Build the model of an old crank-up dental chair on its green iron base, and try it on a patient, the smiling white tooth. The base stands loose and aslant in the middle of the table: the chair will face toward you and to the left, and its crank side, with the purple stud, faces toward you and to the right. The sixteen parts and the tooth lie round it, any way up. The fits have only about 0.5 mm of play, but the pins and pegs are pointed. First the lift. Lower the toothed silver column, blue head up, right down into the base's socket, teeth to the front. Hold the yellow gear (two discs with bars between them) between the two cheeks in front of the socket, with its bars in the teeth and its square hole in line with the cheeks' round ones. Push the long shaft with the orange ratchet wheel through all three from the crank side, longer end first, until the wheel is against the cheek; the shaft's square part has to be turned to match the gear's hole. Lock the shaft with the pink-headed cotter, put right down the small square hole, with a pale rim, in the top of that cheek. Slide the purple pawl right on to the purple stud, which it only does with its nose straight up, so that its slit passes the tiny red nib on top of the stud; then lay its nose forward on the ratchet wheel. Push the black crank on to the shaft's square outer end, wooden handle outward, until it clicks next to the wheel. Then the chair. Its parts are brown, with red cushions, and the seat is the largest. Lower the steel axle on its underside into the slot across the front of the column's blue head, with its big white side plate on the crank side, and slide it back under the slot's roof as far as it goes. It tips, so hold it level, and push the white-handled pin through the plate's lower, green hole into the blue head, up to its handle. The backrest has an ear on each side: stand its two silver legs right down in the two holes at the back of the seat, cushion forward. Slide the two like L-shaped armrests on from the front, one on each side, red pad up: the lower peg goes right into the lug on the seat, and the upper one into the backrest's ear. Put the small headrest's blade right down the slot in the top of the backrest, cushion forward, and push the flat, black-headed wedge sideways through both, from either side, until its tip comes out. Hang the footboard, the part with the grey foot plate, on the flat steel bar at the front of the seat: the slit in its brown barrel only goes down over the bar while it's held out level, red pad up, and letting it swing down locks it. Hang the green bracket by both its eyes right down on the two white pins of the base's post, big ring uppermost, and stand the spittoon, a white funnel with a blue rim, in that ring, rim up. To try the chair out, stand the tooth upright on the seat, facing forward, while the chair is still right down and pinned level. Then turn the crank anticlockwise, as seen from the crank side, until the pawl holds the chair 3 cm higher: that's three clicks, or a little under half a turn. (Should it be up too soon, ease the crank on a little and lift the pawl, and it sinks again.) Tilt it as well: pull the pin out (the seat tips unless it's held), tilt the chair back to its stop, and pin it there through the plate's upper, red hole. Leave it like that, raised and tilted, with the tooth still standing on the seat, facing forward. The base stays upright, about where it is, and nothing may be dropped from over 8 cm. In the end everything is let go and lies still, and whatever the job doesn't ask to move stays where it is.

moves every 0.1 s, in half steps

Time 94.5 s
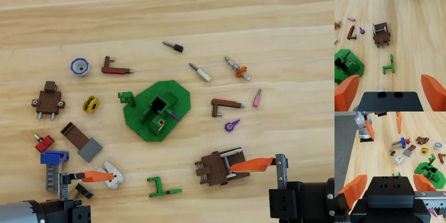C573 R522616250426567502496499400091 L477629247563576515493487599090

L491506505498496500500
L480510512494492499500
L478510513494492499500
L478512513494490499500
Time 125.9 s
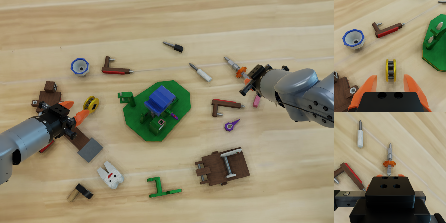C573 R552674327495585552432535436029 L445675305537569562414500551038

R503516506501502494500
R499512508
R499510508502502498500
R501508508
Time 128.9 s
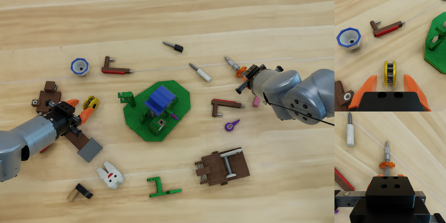C573 R553681331500584554431539439029 L446680307537569562414501551038

L502510502
L503510504
L503512504
L503510504
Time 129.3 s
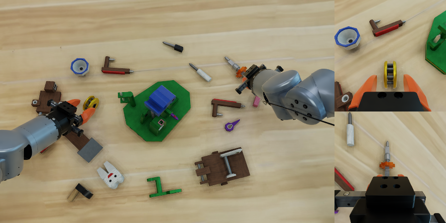C573 R553681331500584554431539439029 L447681308537569562414501551038

L502510502
L502508502
L502506500498500500470
L502504500500500500470
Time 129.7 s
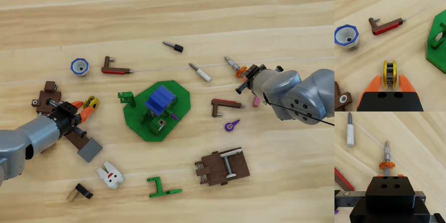C573 R553681331500584554431539439029 L447682308537570561414501551022

L502500502500500500484
L500502500500500500489
L502500502500500500489
L500502500500500500489
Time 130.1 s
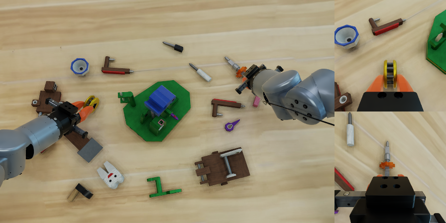C573 R553681331500584554431539439029 L447683308537569561414501551019

hold
hold
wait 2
L500488500
L500476500
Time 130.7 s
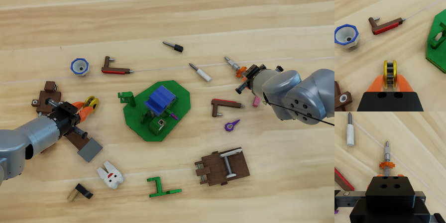C573 R553681331500584554431539439029 L447682308537570561414501551019

L501470504
L510474497504502499490
L518480488504504497490
L520484482504504497490
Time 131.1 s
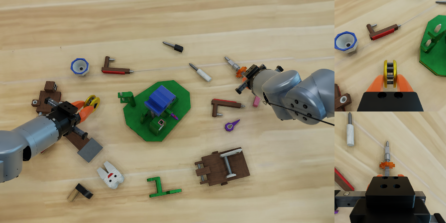C573 R553681331500584554431539439029 L449678306539568562415501552019

L520482482504504497490
L516484486
L516490486504502497490
L520494482506504497490
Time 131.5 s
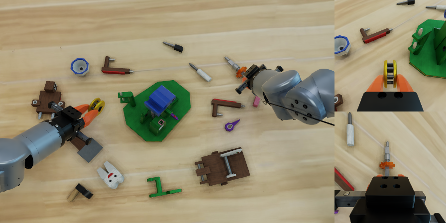C573 R553681331500584554431539439029 L453675303542566563416502554019

L523496481504504497490
L523496481504504497490
L523496481506506497490
L523496479504504497490
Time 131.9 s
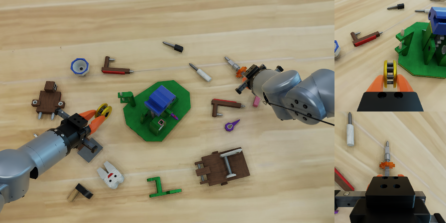C573 R553681331500584554431539439029 L458675299545562564418502557019

L518498482502504496490
L520498482504504497490
L522500483504504497490
L525502479504506497490
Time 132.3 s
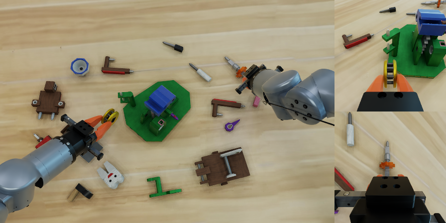C573 R553681331500584554431539439029 L462674296549558565419502559019

L523502481504504499490
L523502481504504499490
L524500483504504497490
L520502482504504497490
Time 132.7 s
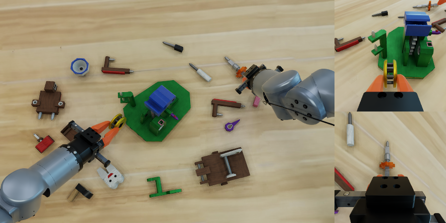C573 R553681331500584554431539439029 L467674292552555566421502561019

L518502484504504499490
L516506486502504498490
L518502488
L515504490502502496490
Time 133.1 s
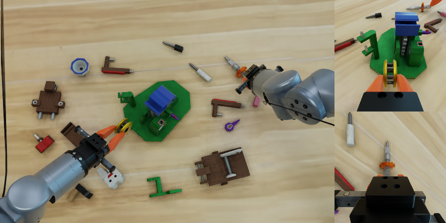C573 R553681331500584554431539439029 L470674290555552566422502563019

L515502492
L509508491500502500490
L511500493502502498490
L511500493
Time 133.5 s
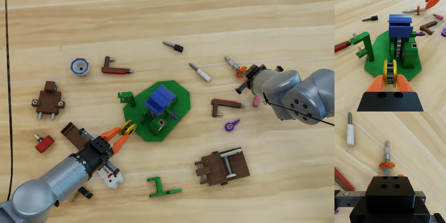C573 R553681331500584554431539439029 L473675289556550566423502564019

L509502493502502498490
L509500493
L505504495
L506502499
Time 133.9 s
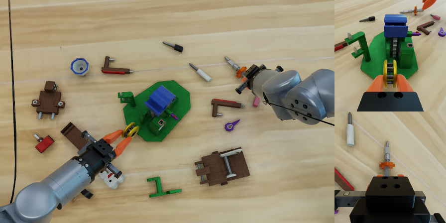C573 R553681331500584554431539439029 L474675288557549566424502565019

L508502501
L512500502
L512502500502502498490
L510502499
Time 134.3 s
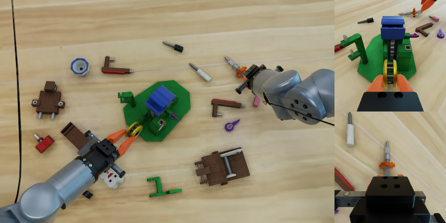C573 R553681331500584554431539439029 L476675288558548566424502565019

L508506499
L510504499
L508502501502500502490
L506498501
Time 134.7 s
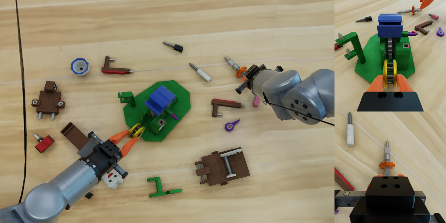C573 R553681331500584554431539439029 L477676288557549566424501565019

L504498501
L502496502
L502496502
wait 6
L500500502500500498490
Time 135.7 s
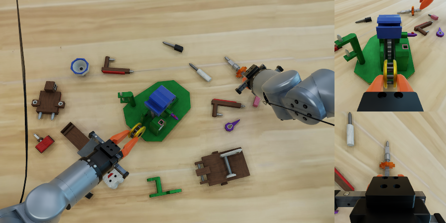C573 R553681331500584554431539439029 L478676288557548566424501565019

L501500504502500496490
L503506506
L507508509
L511504511
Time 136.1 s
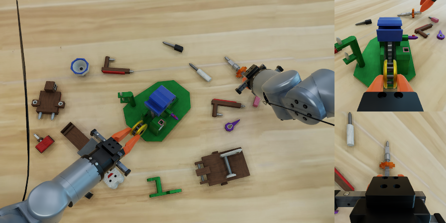C573 R553681331500584554431539439029 L479676290558547567424501565019

L511502511
L511502511
L509502511
L507504511
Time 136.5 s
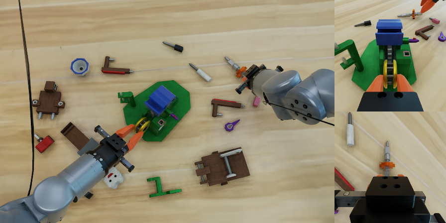C573 R553681331500584554431539439029 L481676292558547567424501565019

L509502509
L509502509
L507502509
L505502507
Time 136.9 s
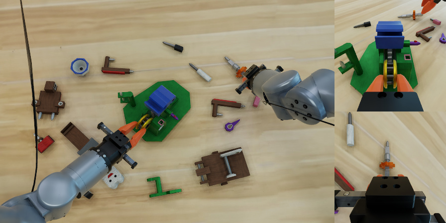C573 R553681331500584554431539439029 L482677293558547567424501565019

L507502507
L507502507
L507502507
L507502507
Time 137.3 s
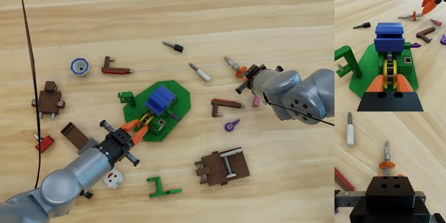C573 R553681331500584554431539439029 L484677295558547567424501565019

L505500507
L503500506
L505500507
L507500507
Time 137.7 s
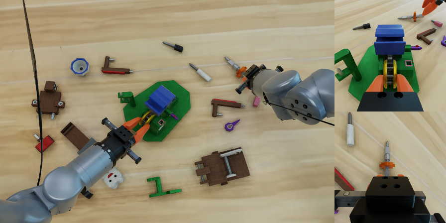C573 R553681331500584554431539439029 L485677296558547567424501565019

L507502507
L505502505
hold
hold
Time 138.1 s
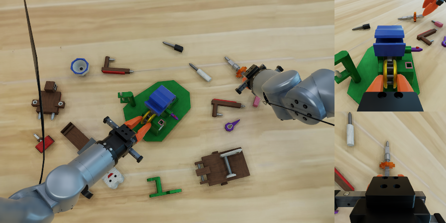C573 R553681331500584554431539439029 L485677297558547567424501565019

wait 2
R499506504
R497512506
R498514504
R498512502
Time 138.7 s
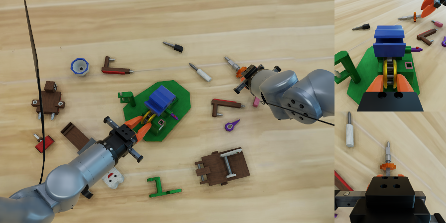C573 R552683332500584554431539439029 L485677297558547567424501565019

R500508502
R500508502
R499508504
R501510504
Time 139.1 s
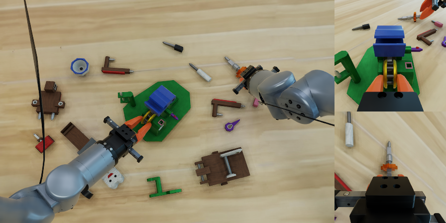C573 R552685332500584554431539439029 L485677297558547567424501565019

R501510504
R502510502
R502508502
R502508502
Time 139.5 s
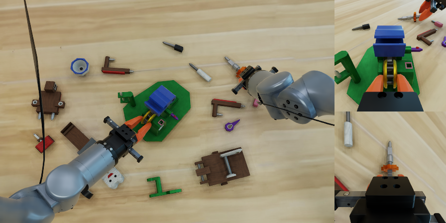C573 R552686333500584554431539439029 L485677297558547567424501565019

R503508504
R503510504
R501510504
R502510502
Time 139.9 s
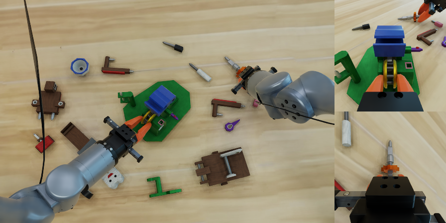C573 R552688333500584554431539439029 L485677297558547567424501565019

R502506502
R502504502500500500472
R502502502500500500472
R504502501500500500487
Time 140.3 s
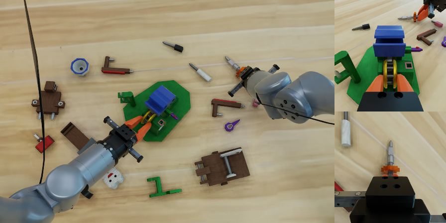C573 R552689334500584554431539439010 L485677297558547567424501565019

R504500501500500500491
R504500499500500500491
R502500498500500500491
R502500500
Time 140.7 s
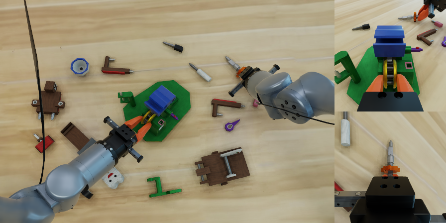C573 R552689334500584554431539439010 L485677297558547567424501565019

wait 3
R500488500
R500476500
R496466503
R496476503
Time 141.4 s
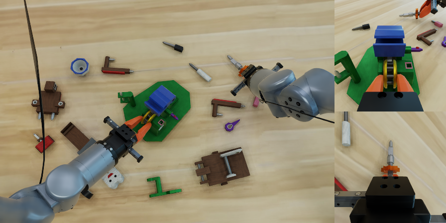C573 R553685333500584554431539439010 L485677297558547567424501565019

R492476501499500504491
R488472497497500508491
R486466498499502510491
R488468497499502510491
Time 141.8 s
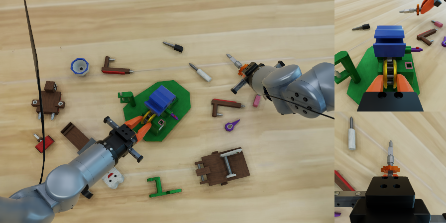C573 R551681332496586551430534438010 L485677297558547567424501565019

R486468496499500510491
R490470497499502510491
R488472497499502510491
R487472494499500510491
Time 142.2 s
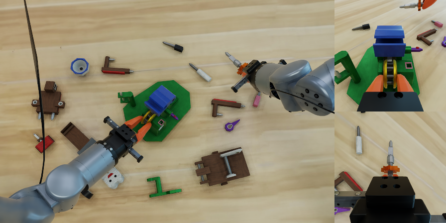C573 R549676330491587549427528437010 L485677297558547567424501565019

R485470492498500512491
R485470492497502512491
R485470492497502512491
R485470494497500512491
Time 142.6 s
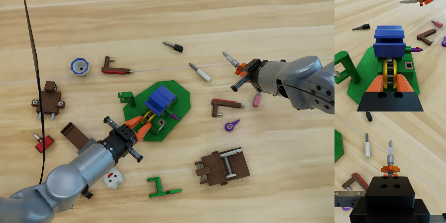C573 R546671327484587546425520437010 L485677297558547567424501565019

R487472494497500510491
R485474492499502510491
R483474490499500510491
R481474488497498508491
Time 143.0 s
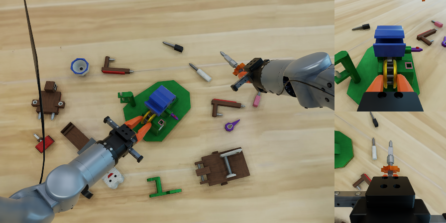C573 R544667325479588544424513437010 L485677297558547567424501565019

R481472488497500510491
R479472487497500510491
R481472488497498510491
R479472487497498510491
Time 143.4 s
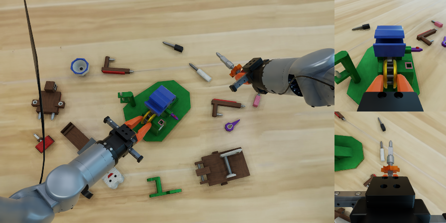C573 R541662321473588540424506436010 L485677297558547567424501565019

R485476490497500508491
R483476490497500508491
R480476485497498510491
R478476485499498510491
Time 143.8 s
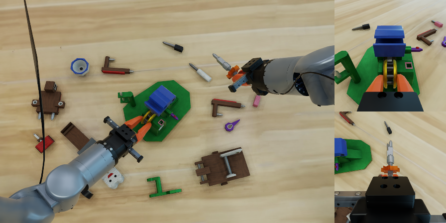C573 R538659319468587537424500435010 L485677297558547567424501565019

R480478483497498508491
R480478481497498508491
R478476485497498510491
R478478483497498510491
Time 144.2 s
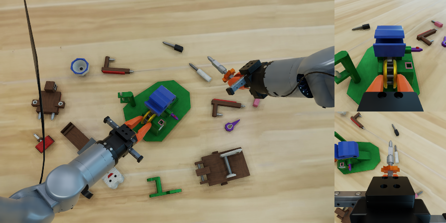C573 R534655315463586534425493435010 L485677297558547567424501565019

R482480486497498508491
R480482481497498508491
R478484481497498510491
R479486477495496509491
